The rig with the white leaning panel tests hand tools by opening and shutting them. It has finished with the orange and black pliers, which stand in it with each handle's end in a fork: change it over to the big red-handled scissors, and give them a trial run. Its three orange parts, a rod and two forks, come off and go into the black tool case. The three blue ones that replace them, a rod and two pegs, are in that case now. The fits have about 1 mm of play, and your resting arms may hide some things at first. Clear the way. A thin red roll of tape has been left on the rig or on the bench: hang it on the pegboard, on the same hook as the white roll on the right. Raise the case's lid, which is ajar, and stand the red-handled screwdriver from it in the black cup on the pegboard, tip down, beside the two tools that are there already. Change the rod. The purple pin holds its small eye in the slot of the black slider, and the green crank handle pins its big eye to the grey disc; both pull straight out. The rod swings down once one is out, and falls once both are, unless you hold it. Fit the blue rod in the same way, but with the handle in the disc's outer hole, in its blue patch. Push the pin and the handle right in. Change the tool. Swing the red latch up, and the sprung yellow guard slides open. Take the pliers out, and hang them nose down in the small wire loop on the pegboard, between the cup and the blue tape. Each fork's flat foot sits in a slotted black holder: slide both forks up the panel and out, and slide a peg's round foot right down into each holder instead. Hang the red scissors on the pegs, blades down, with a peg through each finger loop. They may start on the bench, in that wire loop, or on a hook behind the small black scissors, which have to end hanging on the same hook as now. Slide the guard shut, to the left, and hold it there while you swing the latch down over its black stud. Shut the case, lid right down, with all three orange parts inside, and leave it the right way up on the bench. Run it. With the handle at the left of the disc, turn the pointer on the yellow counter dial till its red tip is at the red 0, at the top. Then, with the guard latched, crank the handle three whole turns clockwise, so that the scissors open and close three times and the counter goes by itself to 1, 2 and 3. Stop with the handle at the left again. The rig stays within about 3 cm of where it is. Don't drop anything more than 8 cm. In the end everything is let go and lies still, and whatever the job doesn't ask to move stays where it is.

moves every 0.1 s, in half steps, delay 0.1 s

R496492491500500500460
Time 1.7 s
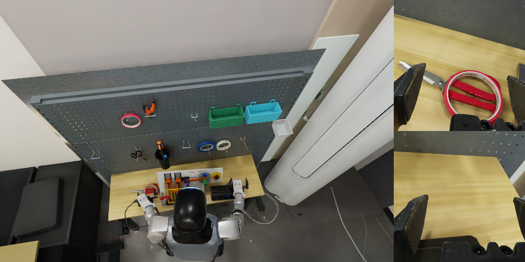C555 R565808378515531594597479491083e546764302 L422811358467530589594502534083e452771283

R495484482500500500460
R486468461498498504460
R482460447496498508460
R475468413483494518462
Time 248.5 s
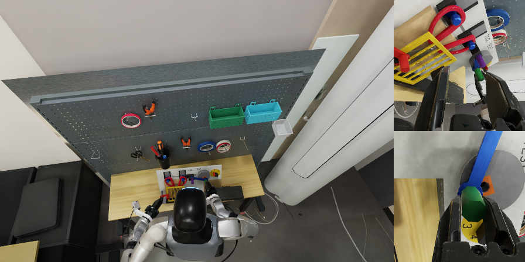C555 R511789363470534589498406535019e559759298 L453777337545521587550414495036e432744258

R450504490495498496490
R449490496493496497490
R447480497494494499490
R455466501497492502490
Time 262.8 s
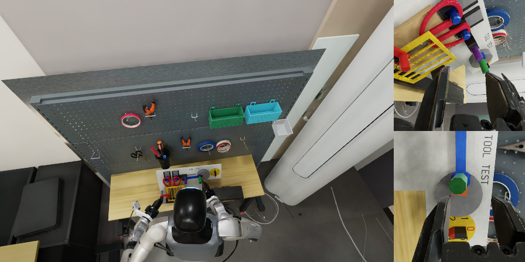C555 R506777356459533585497406534039e563756294 L453777337545521587550414495036e432744258

R508518494493502497500
R508518494493502497500
R508518494492502496500
R508520494492502496500
R509520496492502496500
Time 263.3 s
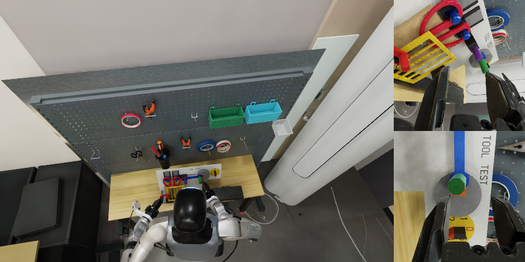C555 R506776356459532585497406534039e563756294 L453777337545521587550414495036e432744258

R508518494492502496500
R508518494492502496500
R508518494492502496500
R508518494493502497500
R508518494493502497500
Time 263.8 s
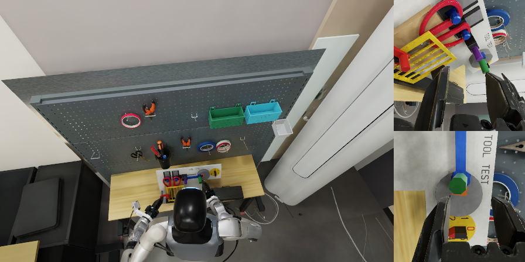C555 R507777356459533585497406535039e563756294 L453777337545521587550414495036e432744258

R507516496493502497500
R507514496493502497500
R507514496495502496500
R505512497
R505512497
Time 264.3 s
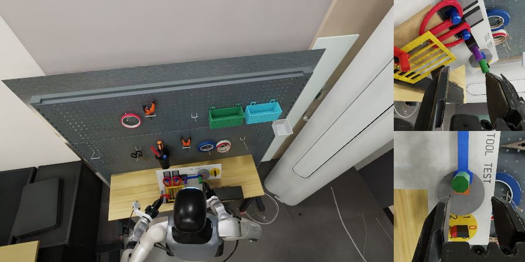C555 R507777356460534585496406535039e563756294 L453777337545521587550414495036e432744258

R504512495
R504512495
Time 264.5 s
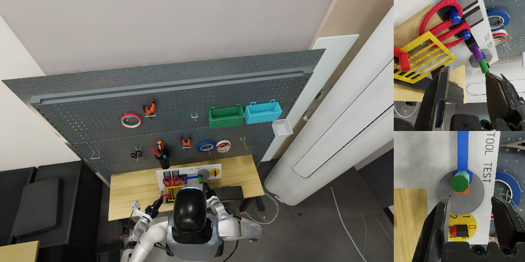C555 R507777356460534585496406535039e563756294 L453777337545521587550414495036e432744258

done
